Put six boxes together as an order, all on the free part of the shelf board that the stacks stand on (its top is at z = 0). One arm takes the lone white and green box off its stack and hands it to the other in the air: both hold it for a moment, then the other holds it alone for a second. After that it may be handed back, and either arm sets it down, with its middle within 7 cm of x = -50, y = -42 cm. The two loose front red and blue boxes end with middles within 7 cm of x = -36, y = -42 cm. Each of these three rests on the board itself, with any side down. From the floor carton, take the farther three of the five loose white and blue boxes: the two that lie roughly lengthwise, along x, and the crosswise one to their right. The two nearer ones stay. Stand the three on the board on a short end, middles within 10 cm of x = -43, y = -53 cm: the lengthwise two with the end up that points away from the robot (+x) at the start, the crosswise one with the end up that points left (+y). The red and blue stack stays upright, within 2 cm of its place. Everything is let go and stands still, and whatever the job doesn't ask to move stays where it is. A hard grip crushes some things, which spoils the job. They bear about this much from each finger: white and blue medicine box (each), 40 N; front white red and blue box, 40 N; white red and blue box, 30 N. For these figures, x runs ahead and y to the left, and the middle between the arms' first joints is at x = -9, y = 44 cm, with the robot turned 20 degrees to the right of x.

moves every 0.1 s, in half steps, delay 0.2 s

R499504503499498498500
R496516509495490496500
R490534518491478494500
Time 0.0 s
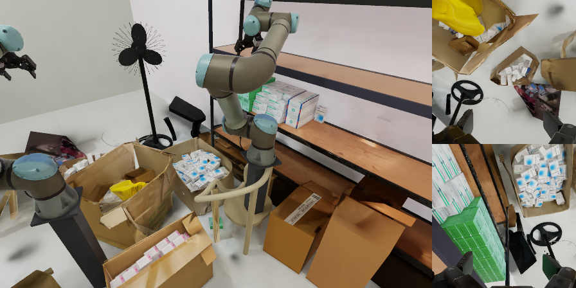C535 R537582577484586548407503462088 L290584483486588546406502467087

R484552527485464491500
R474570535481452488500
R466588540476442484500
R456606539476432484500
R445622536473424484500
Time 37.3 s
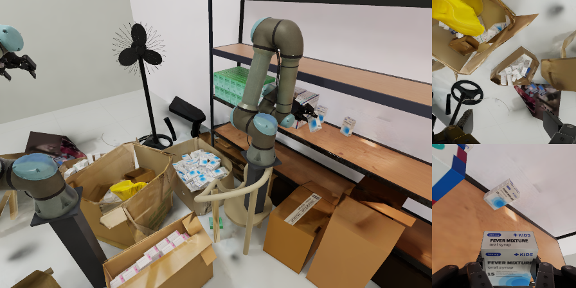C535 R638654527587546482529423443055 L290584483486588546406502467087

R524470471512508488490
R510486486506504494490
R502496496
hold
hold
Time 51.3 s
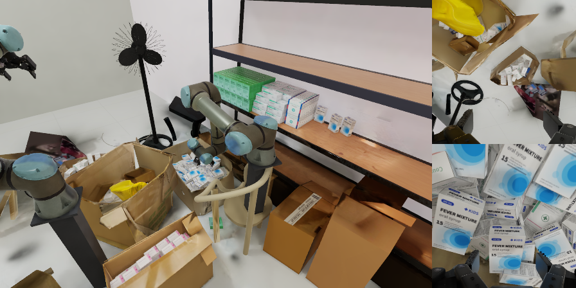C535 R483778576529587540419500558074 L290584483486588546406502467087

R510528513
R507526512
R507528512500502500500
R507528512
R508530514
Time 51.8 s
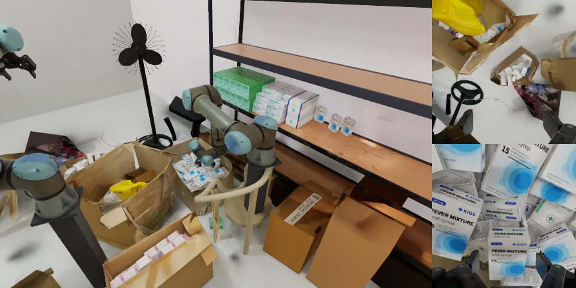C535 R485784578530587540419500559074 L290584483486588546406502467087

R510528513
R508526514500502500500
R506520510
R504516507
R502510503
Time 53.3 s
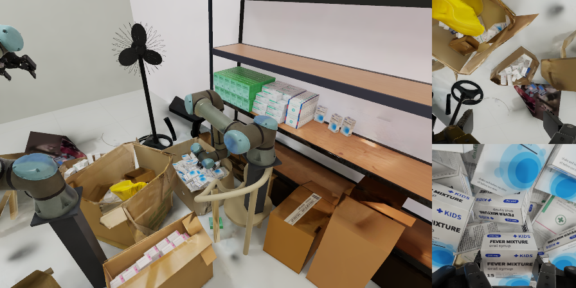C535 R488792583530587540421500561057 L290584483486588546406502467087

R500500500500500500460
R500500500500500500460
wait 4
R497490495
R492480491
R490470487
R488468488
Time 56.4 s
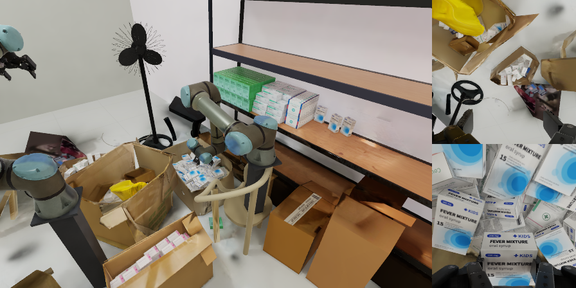C535 R484777576531586540421500561055 L290584483486588546406502467087

R594300477527534490490
R617274461533538489490
R633264441536538490490
R644268425540536492490
R644284413540534492490
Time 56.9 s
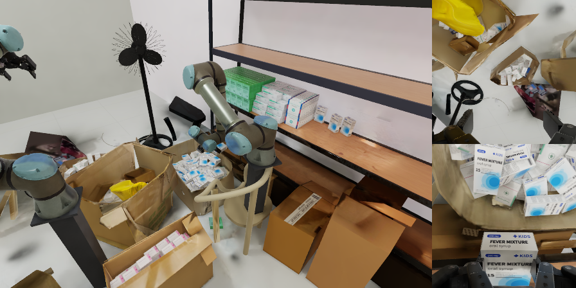C535 R503737571546575547437491577055 L290584483486588546406502467087

R639310409538530493490
R622344413534524493490
R597386428526518496490
R560430453517512497490
R527470479507506500490
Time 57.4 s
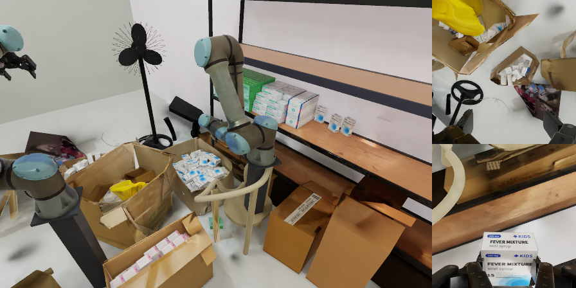C535 R533693552562558553455470584055 L290584483486588546406502467087

R507494493
hold
hold
hold
R504500502500502500490
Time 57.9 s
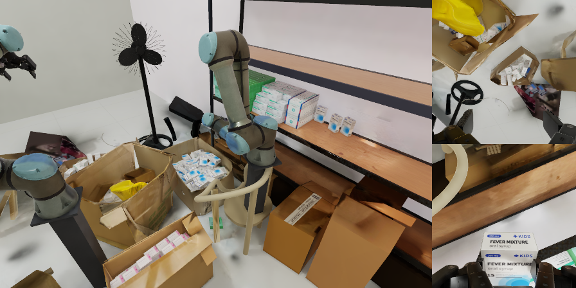C535 R539687547564555554458466584055 L290584483486588546406502467087

R512494509505508504490
R529486517511518507490
R547476527521528511490
R565468533526536512490
R582460534533544515490
R600454532538552516490
R617446526543558516490
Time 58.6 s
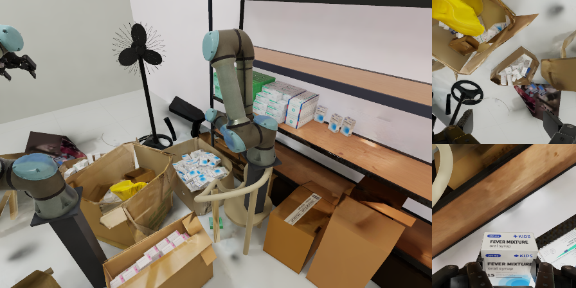C535 R548683552570553548477453585055 L290584483486588546406502467087

R632440515548564513490
R642436502551566511490
R650432485555570506490
R653430466556570503490
R653428448557572498490
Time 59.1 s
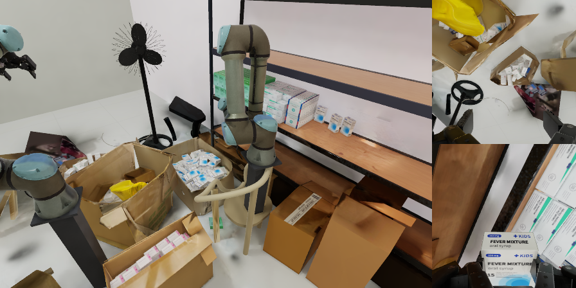C535 R576670556583547529520425563055 L290584483486588546406502467087

R648428427557572493490
R638428412555572487490
R625430397553568484490
R609434391549564481490
R591438385546560479490
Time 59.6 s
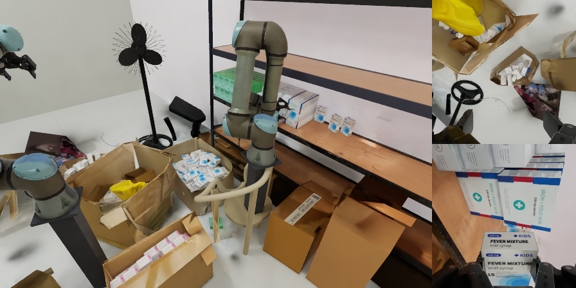C535 R609654542593536497537407507055 L290584483486588546406502467087

R573442387540556478490
R556450393534550479490
R542458404528542480490
R529466421522534482490
R519476439517524485490
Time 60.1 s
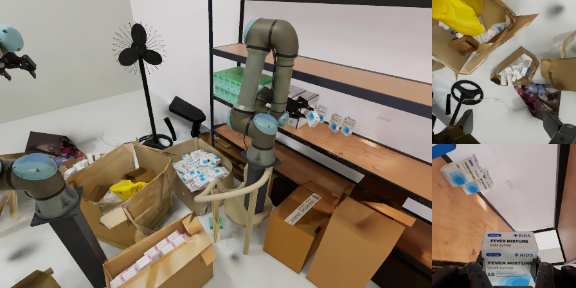C535 R627641517590527467515408465055 L290584483486588546406502467087

R510486463511516491490
R504494483505506497490
hold
hold
hold
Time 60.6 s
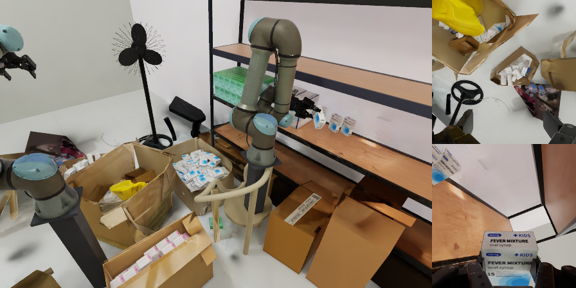C535 R630637507587524456501411454055 L290584483486588546406502467087

hold
R504502502
R512508509504500502490
R527520516509498504490
R540532522516494507490
R553542528519492507490
R563550537524492509490
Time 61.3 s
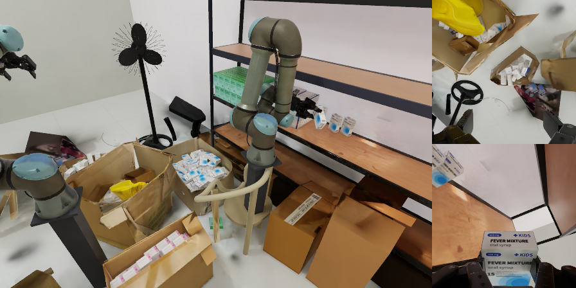C535 R633639509587527458503413451055 L290584483486588546406502467087

R572556540528492511490
R580560542533492512490
R586560541535490511490
R589560541540490511490
R591556538541490510490
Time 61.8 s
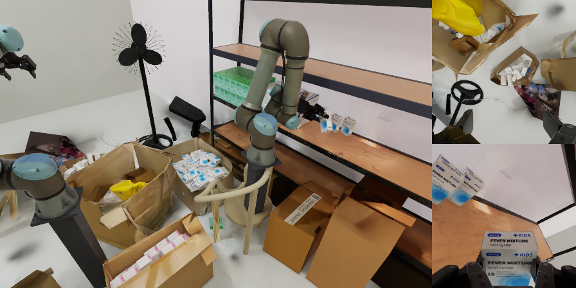C535 R648651517586541471513426435055 L290584483486588546406502467087

R592550535543490509490
R592546530543490509490
R588538525545490508490
R585532520545490508490
R580526512543492504490
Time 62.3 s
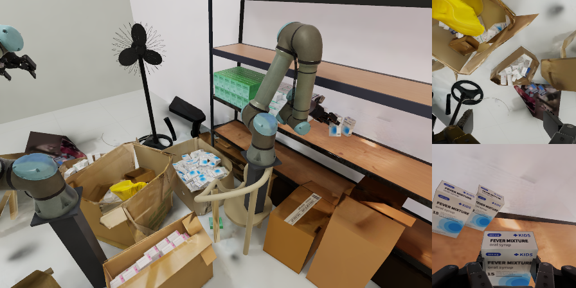C535 R669662525585553493523452416055 L290584483486588546406502467087

R573518504540492504490
R566510499537492503490
R558504495534492502490
R550502493532492502490
R539498490529494501490
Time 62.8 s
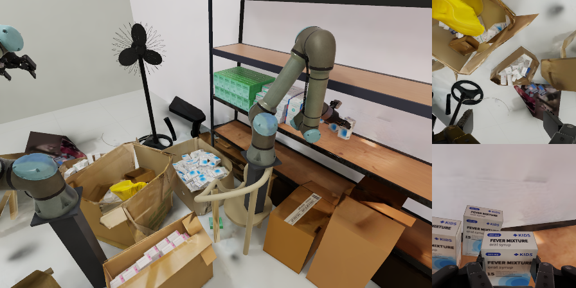C535 R686666527582554516531482407055 L290584483486588546406502467087

R530496491523496500490
R521498492516498499490
R514498496509498499490
R506498499
hold
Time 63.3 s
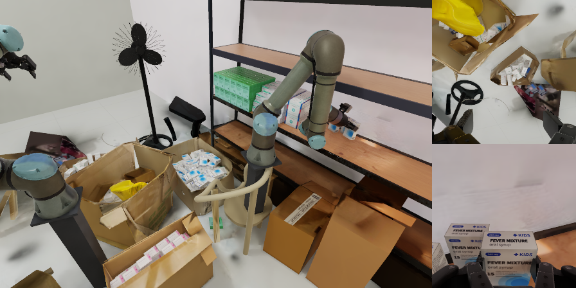C535 R693666525582550529534499406055 L290584483486588546406502467087

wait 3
R502504499
R502506499
R500510500
R500508500
R500508500
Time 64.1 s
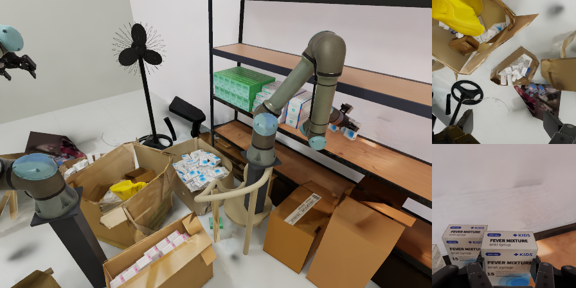C535 R694666525581550530535500406055 L290584483486588546406502467087

R500506500
R500506500
R500506500
R500506500
R500506500
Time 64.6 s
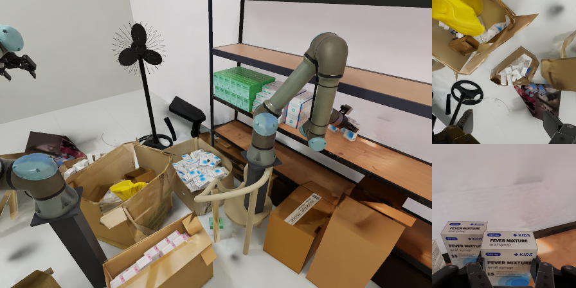C535 R694668525581550530535500406055 L290584483486588546406502467087

R500506500
R500506500
R500506500
R500506500
R500506500
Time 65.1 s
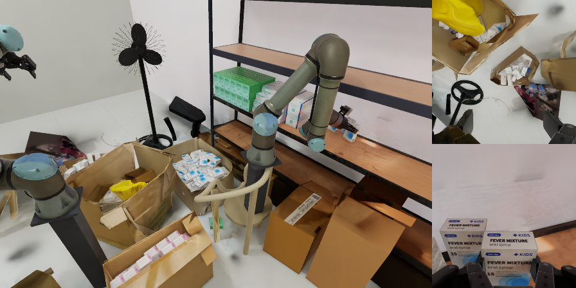C535 R694669525581550530535500406055 L290584483486588546406502467087

hold
hold
hold
hold
R500500500500500500519
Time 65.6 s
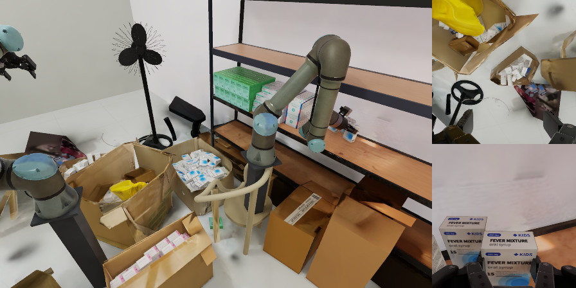C535 R694670525581550530535500406055 L290584483486588546406502467087

R500500500500500500519
R500500500500500500519
R500500500500500500515
hold
hold
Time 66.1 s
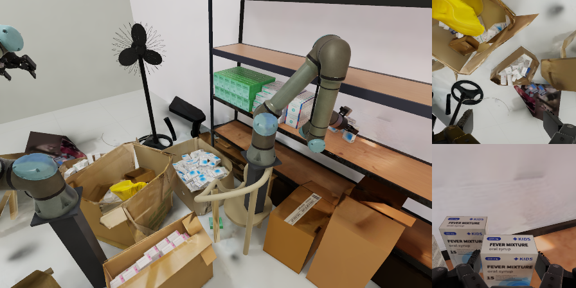C535 R694670525581550530535500406073 L290584483486588546406502467087

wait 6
R491492496
R481486493
R473480491
R473482491
R473482491
R473482491
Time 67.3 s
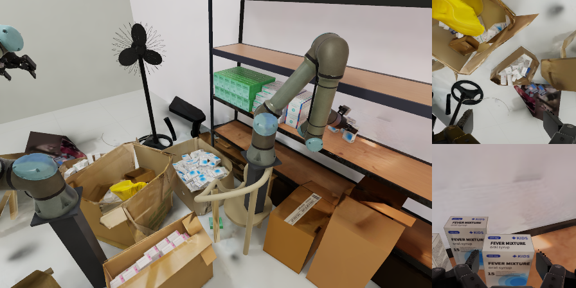C535 R691668524581550530535500406074 L290584483486588546406502467087

R473482491
R476482491
R485490495
R494494499
hold
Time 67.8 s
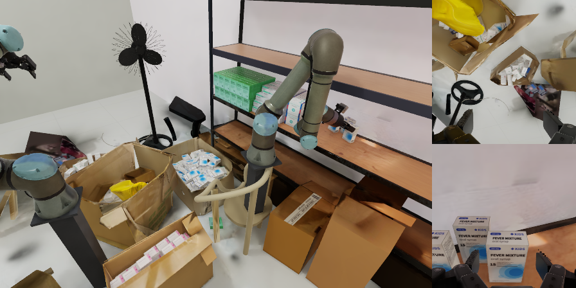C535 R685664521581550530535500406074 L290584483486588546406502467087

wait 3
R498500501
R496500505502502503500
R490500511506506506500
R484498519510512508500
R477498524514516510500
R473494528516518511500
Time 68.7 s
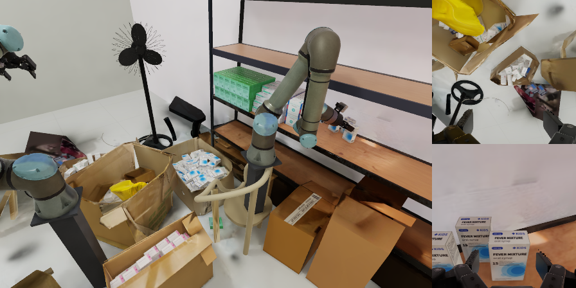C535 R684663522581551529532503405074 L290584483486588546406502467087

R467494530519520512500
R462492533519524512500
R454490533522528512500
R450486533523530511500
R446484531527532509500
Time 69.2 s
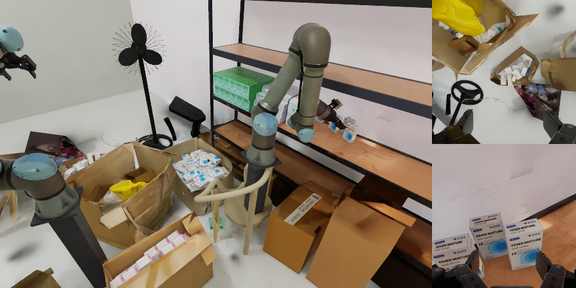C535 R677662529581554523516518403074 L290584483486588546406502467087

R442482529527532509500
R438480524528534506500
R435476521528534504500
R435476517530534503500
R435474512531534500500
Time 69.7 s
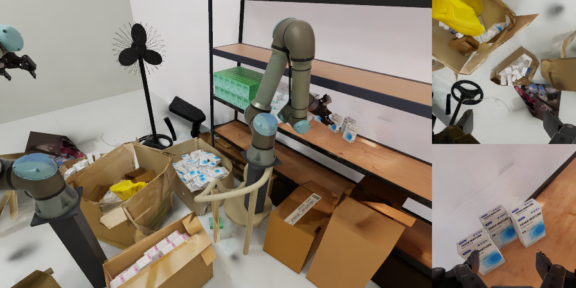C535 R664658535581556514490538408074 L290584483486588546406502467087

R434472508531534500500
R435470505528532497500
R439468500530530495500
R442472498529528494500
R447472495529526494500
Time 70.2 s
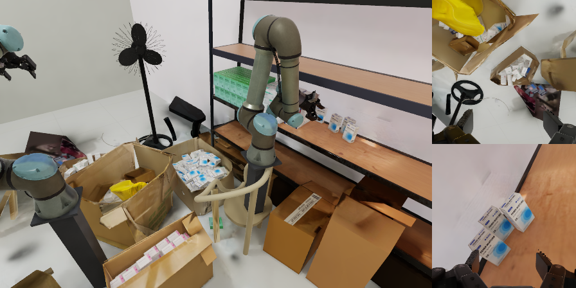C535 R650652537584554505468558425074 L290584483486588546406502467087

R451474493524522492500
R457476491522520494500
R463480493519516493500
R470482493517512494500
R478488495511508495500
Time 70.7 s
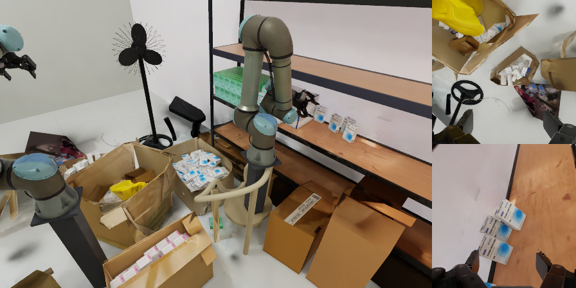C535 R638646536587549499459573445074 L290584483486588546406502467087

R488490496508506497500
R494498499
hold
hold
hold
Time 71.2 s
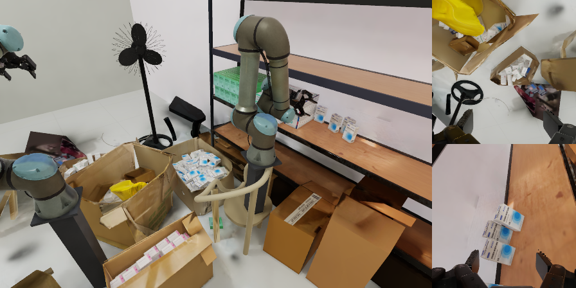C535 R635644535589546498458578453074 L290584483486588546406502467087

hold
R494500513501498502500
R476502548507490503500
R446502595512480509500
R411502630517472513500
R382498644519468516500
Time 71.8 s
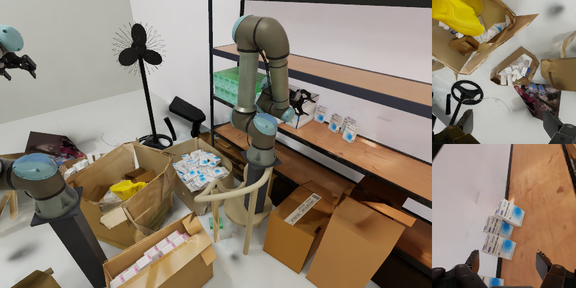C535 R632644540588548502459578453074 L290584483486588546406502467087

R362496637518468517500
R358494616515470517500
R373492588511474514500
R412494552507484507500
R460496522502492503500
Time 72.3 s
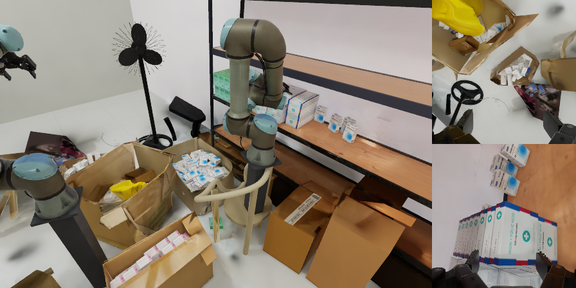C535 R605644569578556528460579454074 L290584483486588546406502467087

R491498505
hold
hold
hold
R509506504500500500460
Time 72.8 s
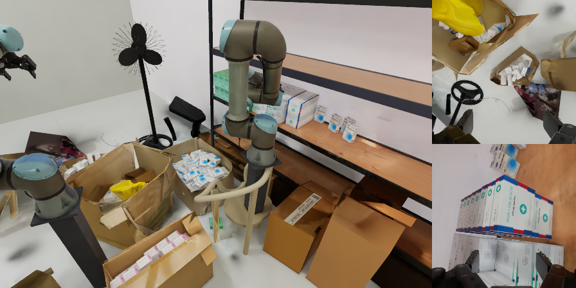C535 R597643573575557534460579453074 L290584483486588546406502467087

R520512509500500500460
R526518512500500500460
R526518512500500500460
R525518510500500500460
R526518512500500500466
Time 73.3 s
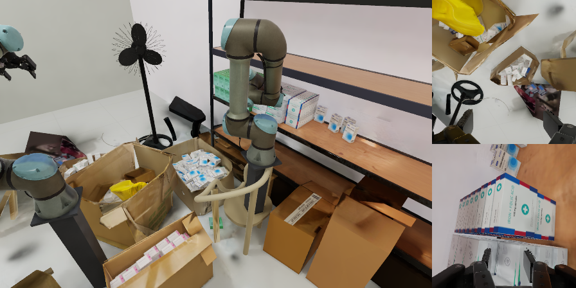C535 R600645575575557534460579453039 L290584483486588546406502467087

R528518511500500500475
R528518511500500500490
R527518509
R525518510
R525510499
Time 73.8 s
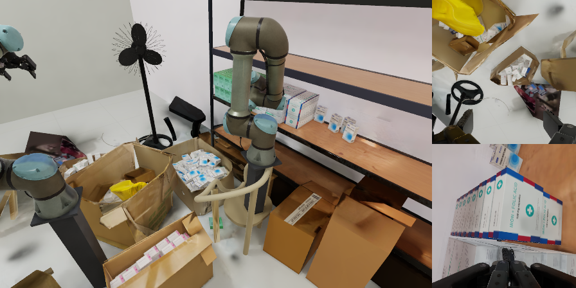C535 R606649577575557534460579453000 L290584483486588546406502467087

R525504487
R523500476
R518500480
R514510484
R512520488
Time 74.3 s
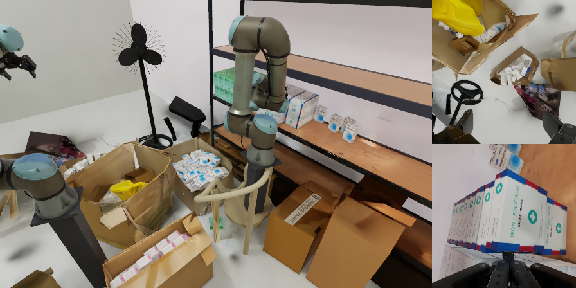C535 R611651575575557534460579453000 L290584483486588546406502467087

R512530488
R512528488
R513518483
R517510478
R515504479
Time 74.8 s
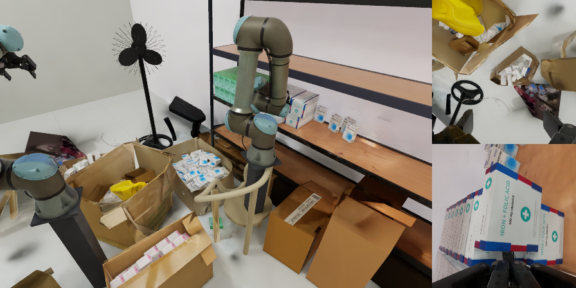C535 R614655573575557534460579453000 L290584483486588546406502467087

R510502489
R502502496
R498490501
R495478503
R491468505
